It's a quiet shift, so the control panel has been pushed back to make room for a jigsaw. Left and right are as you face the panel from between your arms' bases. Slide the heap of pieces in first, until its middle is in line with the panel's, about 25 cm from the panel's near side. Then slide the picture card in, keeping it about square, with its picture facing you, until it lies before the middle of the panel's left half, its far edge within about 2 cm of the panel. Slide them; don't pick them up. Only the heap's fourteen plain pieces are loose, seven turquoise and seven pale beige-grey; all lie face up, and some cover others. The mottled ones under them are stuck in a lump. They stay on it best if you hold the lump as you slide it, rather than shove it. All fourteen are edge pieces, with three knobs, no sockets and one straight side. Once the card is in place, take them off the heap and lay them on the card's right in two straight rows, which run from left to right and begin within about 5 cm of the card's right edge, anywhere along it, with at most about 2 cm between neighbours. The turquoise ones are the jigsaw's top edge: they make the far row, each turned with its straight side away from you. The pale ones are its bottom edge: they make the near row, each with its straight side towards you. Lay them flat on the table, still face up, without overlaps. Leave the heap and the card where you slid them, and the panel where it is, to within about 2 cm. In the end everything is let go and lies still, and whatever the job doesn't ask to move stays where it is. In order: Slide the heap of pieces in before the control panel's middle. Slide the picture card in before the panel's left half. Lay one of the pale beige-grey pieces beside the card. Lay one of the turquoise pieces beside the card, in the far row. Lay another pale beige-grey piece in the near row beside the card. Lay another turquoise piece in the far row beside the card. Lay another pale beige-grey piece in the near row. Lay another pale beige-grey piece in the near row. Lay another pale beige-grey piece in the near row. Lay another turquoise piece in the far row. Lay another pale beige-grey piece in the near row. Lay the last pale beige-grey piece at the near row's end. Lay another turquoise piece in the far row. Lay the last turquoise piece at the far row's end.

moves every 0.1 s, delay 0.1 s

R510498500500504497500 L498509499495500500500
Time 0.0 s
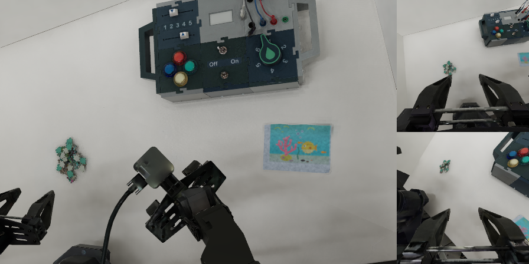C573 R436669234443581516563531571068 L373652231500581559600504495068

R520496499500509494500 L496519499489499499500
R531491498501509494500 L494529498487499500500
R538489497502508494500 L492534497488499500500
R534490498502506495500 L493530498491499500500
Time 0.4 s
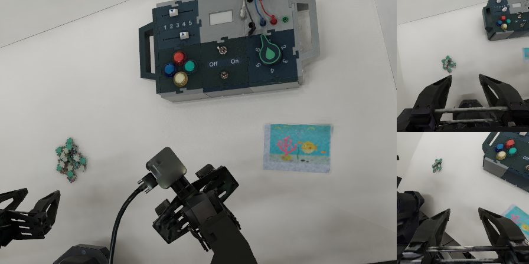C573 R443669233450584520572528563068 L371660230500588548600502495068

R535491499502506496500 L493532498492499500500
R538491499502507496500 L493534498491500500500
R540491499501508496500 L493536498491499500500
R541491499501508495500 L492537497491499500500
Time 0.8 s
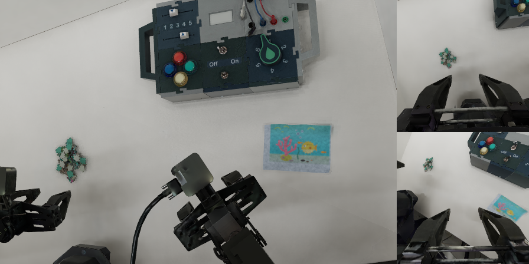C573 R456666232456586526579523557068 L369672229500593537600502496068

R542492498501508495500 L492538497491500500500
R540492498501508495500 L492536497492499500500
R541492498502508496500 L493536497492499499500
R541493498502508496500 L493536497491499500500
